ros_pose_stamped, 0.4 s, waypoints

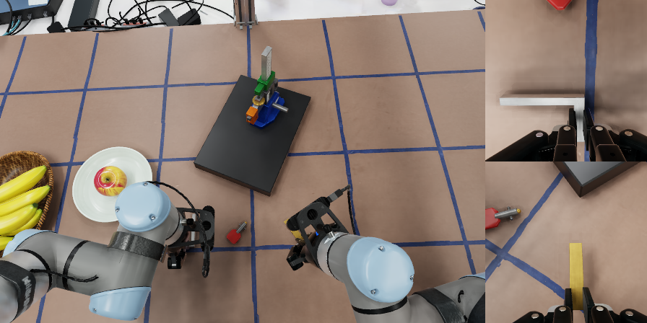R 317 -115 55, 31 21 -93, 55 -84 0, 14. L 324 156 18, 0 0 -100, -100 0 0, 10. Camera 171 -20 808, 41 4 -91, -2 -100 -5
right_pose: {position: {x: 0.3175, y: -0.1148, z: 0.0546}, orientation: {x: -0.941, y: -0.279, z: -0.183, w: 0.055}}
right_gripper: {position: 0.0137}
left_pose: {position: {x: 0.3236, y: 0.1555, z: 0.0182}, orientation: {x: 0.707, y: -0.707, z: 0.001, w: 0.001}}
left_gripper: {position: 0.0099}

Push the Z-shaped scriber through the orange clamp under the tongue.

right_pose: {position: {x: 0.3174, y: -0.1148, z: 0.0545}, orientation: {x: -0.941, y: -0.279, z: -0.183, w: 0.055}}
right_gripper: {position: 0.0001}
left_pose: {position: {x: 0.3256, y: 0.1555, z: 0.0510}, orientation: {x: 0.707, y: -0.707, z: 0.004, w: 0.000}}
left_gripper: {position: 0.0002}
